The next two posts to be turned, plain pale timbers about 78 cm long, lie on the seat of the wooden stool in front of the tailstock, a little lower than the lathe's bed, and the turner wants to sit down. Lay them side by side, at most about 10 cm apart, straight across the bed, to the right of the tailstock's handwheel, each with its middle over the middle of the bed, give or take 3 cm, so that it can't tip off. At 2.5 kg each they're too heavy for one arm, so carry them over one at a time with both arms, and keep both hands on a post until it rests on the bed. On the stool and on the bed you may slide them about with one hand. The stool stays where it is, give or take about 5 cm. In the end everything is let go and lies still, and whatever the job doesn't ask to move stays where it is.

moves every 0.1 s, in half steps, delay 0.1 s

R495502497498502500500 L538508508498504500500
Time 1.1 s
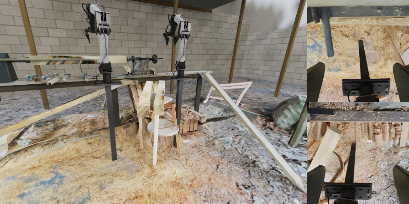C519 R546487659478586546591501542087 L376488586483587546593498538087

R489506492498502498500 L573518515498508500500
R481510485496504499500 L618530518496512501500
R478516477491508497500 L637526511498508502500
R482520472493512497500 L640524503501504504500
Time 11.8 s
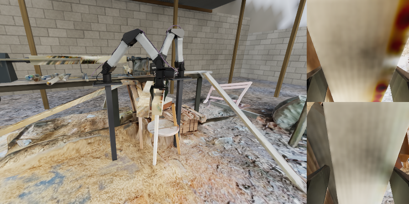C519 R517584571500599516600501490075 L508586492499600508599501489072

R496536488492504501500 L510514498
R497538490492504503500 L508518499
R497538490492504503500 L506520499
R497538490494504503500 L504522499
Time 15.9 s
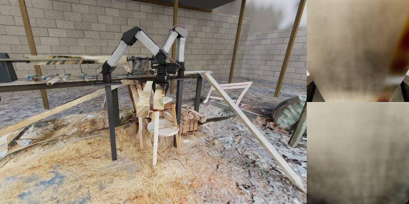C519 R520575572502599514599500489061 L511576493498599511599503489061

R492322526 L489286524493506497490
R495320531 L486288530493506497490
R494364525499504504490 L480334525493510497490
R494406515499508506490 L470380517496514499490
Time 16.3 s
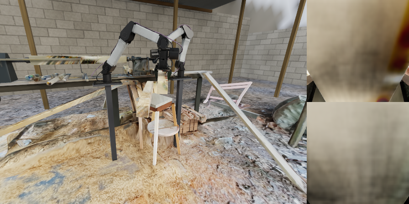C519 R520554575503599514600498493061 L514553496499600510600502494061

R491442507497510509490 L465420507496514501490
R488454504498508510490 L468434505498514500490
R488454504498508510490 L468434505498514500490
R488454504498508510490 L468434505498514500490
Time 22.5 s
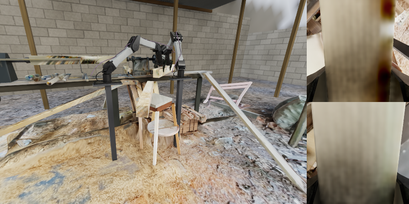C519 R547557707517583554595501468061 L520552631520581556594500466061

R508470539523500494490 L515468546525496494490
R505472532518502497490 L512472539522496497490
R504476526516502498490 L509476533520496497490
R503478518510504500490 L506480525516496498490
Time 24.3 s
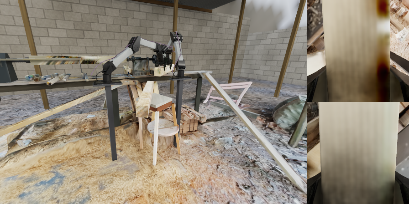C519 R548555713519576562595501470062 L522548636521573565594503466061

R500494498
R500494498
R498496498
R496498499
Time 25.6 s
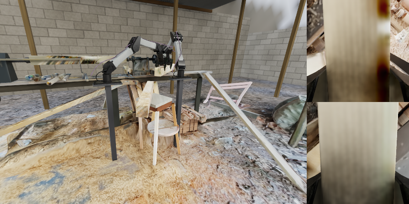C519 R549554713521575562595500468062 L523549637521572566594502467061

R490514500 L497544496
R488514500498494502490 L497540496
R488514500496492503490 L497534496
R486514498497492505490 L497532494
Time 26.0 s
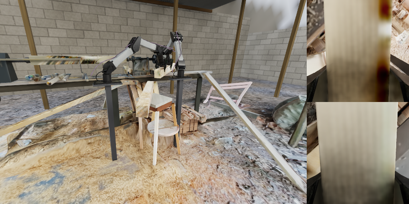C519 R550554713523575563594500466062 L523551637521572566594503467061

R486514498497492505490 L497530494496502499527
R486514498497492505490 L497530494496502499527
R486514498496492503490 L493538483490504502522
R486514500496492503490 L482576446470514515500
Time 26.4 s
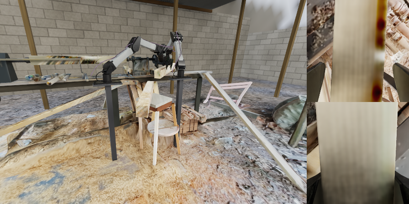C519 R550554713523575562594500465061 L525544645523560577596498473086

R486512500496492503490 L479600430461518522500
R488512500497492505490 L479610426459518524500
R488512500497492505490 L481602428461518522500
R488512500496492503490 L479546426465516520500
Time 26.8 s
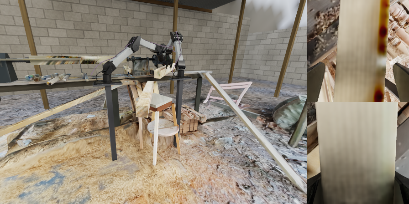C519 R549554712523575562594500466061 L524545645522560577596498473087

R490510500498494502490 L477486429470514517500
R495506509498492502490 L470428411476510512500
R501502518498490500490 L468386394481508507500
R511496533500488500490 L454396357479506505500
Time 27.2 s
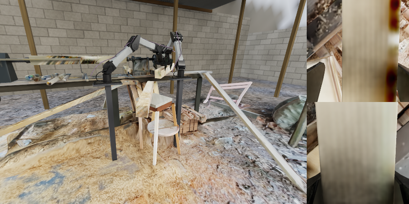C519 R548554713520575563595501468061 L521544638521568571596502471087

R519490546502488498490 L435438330471502510500
R525488559504484497490 L417498314460498518500
R538488573506484497490 L413530315453494523500
R549486584510484497490 L405542316449490526500
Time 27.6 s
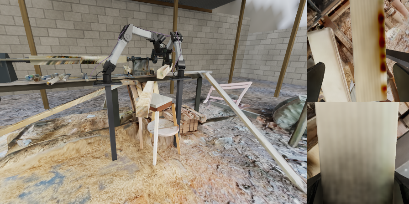C519 R546554713514577562597502476061 L515527617524570567595497469087

R558484590513484494490 L401534315449488526500
R561480592516484496490 L402526311451488524500
R557478592517484495490 L402520307451488522500
R552476591519482495490 L407526302451488522500
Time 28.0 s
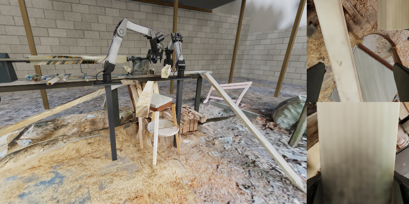C519 R550555719509579561599502483061 L505528593517581556597497474087

R548474590522480497490 L409532300449488522500
R548472588522478497490 L413550299451488524500
R548470588522478497490 L415564303453486523500
R550470587524476498490 L418582308455486525500
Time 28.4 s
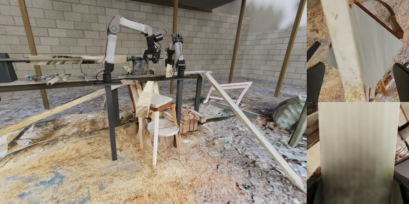C519 R554555723504579562600502490061 L498530567515589544597494478087

R550468587524476498490 L423588317457484525500
R549470584524476498490 L429592325461484522500
R547470584524476498490 L436590332463484520500
R547470580524476500490 L446586332466482517500
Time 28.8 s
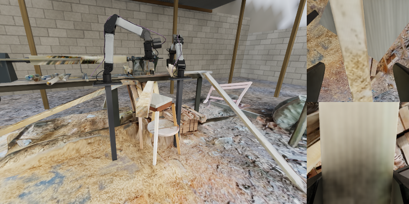C519 R559554728499578563600502498061 L490543540509595530598497481087

R546472578524474500490 L456582335468482515500
R546472574524472500490 L462580334470482515500
R545472572524472500490 L459588336472480518500
R545472570524472500490 L458596343475480522500
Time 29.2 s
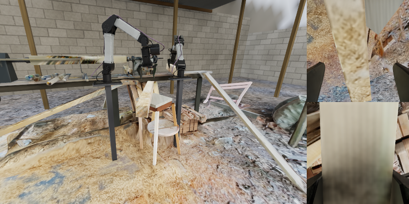C519 R562554731494577563600503506061 L489553515511597519598492483087

R545472566524470500490 L457600349478480526500
R544472564524470500490 L459588375482482525500
R544474562522470501490 L460576399486482524500
R546476560520470501490 L463550441491484524500
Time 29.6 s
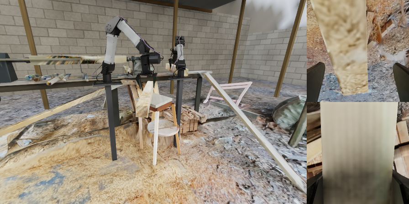C519 R566554734488576563599504515062 L489566491510599510599491488087

R547478558521470503490 L461532472495488523500
R555476556523468503490 L460520490498492525500
R561476555523468503490 L459518496498496525500
R571478552521468503490 L455518499500498526500
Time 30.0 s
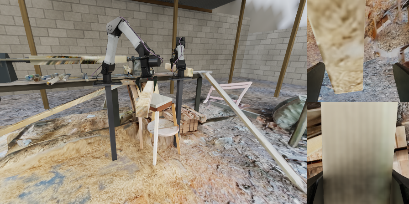C519 R570554737482576562597505523062 L489569486511599508599490493087

R576480549521468503490 L453518499500498526500
R579480542521468503490 L456516501502500526500
R581482538521468503490 L460510504503500522500
R580488532517468504490 L465504507505502517500
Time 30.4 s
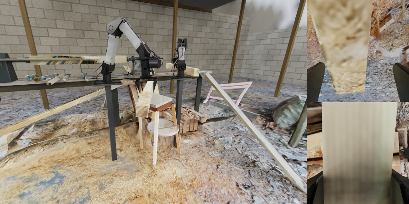C519 R579553740477575562595504531062 L488571485506600506600494494087

R575492529515468506490 L469500509504502514500
R570494520515470506490 L475500510504500512500
R562496511515472508490 L485500508503500508500
R548496495513476508490 L493500505
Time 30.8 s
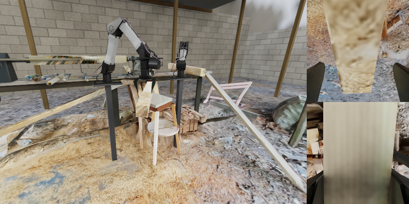C519 R590553743473574561593503537062 L484571486501600507600500494087

R540498486513480508490
R533500479511482508490
R532500473511484506490
R528500473507488505490
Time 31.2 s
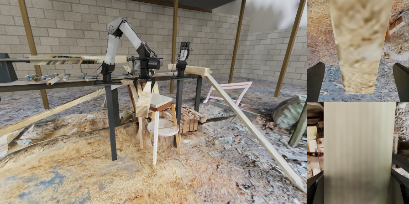C519 R593553742469573561591503542062 L484571486499600507600501494087

R529506477505492505490
R528512482501494504490
R526516482499496504490
R525520480497496505490
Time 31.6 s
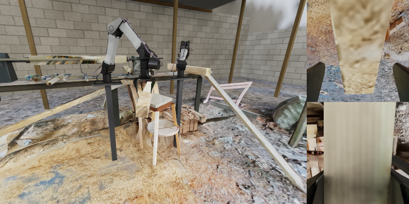C519 R592553741468573561589502545062 L483571486499600507600502494087

R523522480496496503490
R523522480496496503490
R523522480496496503490
R523522480497496505490
R523522480497496505490
R523520480497496505490
R522520483497496505490
R522520485
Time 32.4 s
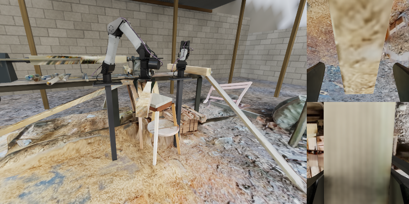C519 R592553740467573561589502546062 L483571486499600507600502494087

R520520485
R516520487
R513520490
R509520493
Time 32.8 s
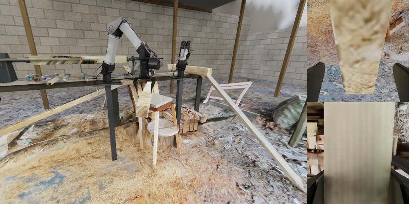C519 R594553739467572560589502546062 L483571486499600507600502494087

R505520493
R503518495
R503520495
R503518495
R503518495
R503518495
R503518495
R503518495
R503518495
R503518495
R503518495
R501520496496500501526
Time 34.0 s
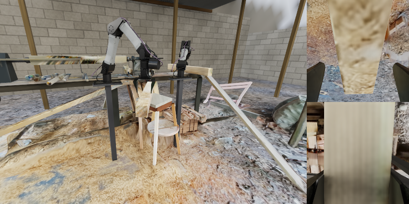C519 R594553739466572560588503547062 L484571486499600507600501494087

R501522496496500501526
R505486481494504501521
R491454465486506504500
R501412441484508504500
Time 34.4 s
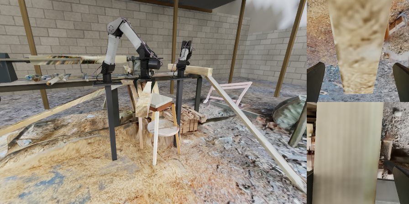C519 R597552739464569563586499550087 L484571486499600507600501494087

R510370422484510504500
R499362391482510503500
R486372367480510501500
R449412340470510501500
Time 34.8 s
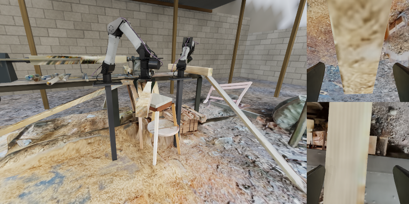C519 R604532730467568565587495549087 L484571486499600507600501494087

R407468328456508505500
R381514328446508506500
R373530331442508505500
R367530334444510503500
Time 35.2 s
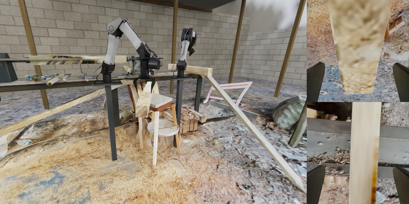C519 R600515707472571565587491548087 L484571486499600507600501494087

R367524332446510502500
R365526332448514502500
R363532333446516502500
R358542338446518502500
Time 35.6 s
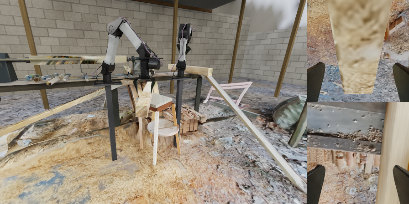C519 R583511687474577558585491551087 L484571486499600507600501494087

R355548344446520502500
R355552348445522500500
R358550352447524498500
R364550355449526496500
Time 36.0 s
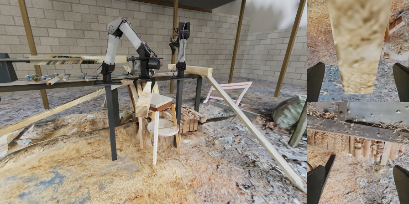C519 R559510669472581551583494556087 L484571486499600507600501494087

R371548356450530491500
R379548357454534489500
R385548360455536485500
R397550358459538480500
